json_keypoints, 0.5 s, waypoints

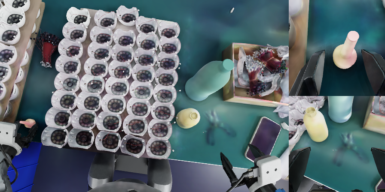R 161 -275 159, 75 32 -58, 37 -93 -3, 82. L 170 360 16, 79 -5 -62, -6 -100 1, 49. Camera 158 14 714, 22 -3 -98, 12 -99 6
{"right": {"points": [71.2, -313.1, 228.2, 142.2, -227.7, 160.0, 180.1, -322.1, 157.2]}, "left": {"points": [75.9, 365.9, 90.1, 168.2, 325.4, 16.5, 172.3, 394.0, 15.9]}}

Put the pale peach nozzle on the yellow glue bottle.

{"left": {"points": [77.0, 365.4, 90.8, 169.9, 341.4, 16.5, 172.0, 376.7, 16.2]}}
